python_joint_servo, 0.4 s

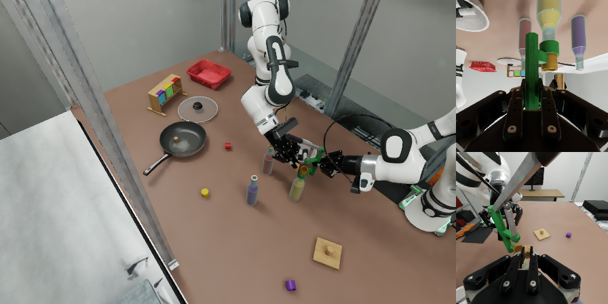R joints 14 22 39 -113 74 153 -112, 402 82 250, -8 83 -56, 99 10 0, 16. L joints -45 -18 -2 -155 -126 153 -40, 328 126 254, 29 -83 -47, 94 33 -1, 21. Camera 1019 443 1100, -39 -52 -76, -80 61 0
right.servo_j([0.246, 0.376, 0.674, -1.978, 1.286, 2.669, -1.950])
right.gripper.move(0.016)
left.servo_j([-0.791, -0.316, -0.036, -2.713, -2.201, 2.666, -0.701])
left.gripper.move(0.021)

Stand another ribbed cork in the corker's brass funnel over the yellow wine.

right.servo_j([0.246, 0.372, 0.686, -1.988, 1.296, 2.674, -1.959])
right.gripper.move(0.000)
left.gripper.move(0.000)
